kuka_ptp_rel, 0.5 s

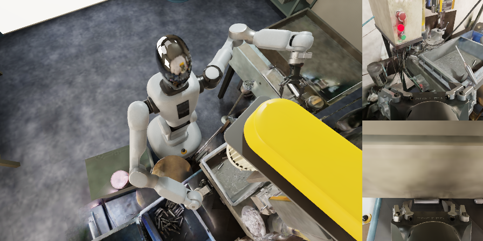R joints -8 65 -53 63 20 -14 -56, 509 9 -181, -6 57 -82, 99 12 1, 67. L joints 161 -36 -143 -89 -53 30 80, 295 582 293, 71 -39 -58, -49 -87 -2, 102. Camera 449 -196 1212, -32 16 -93, 45 89 0

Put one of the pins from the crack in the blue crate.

R: GRIP(26.4)
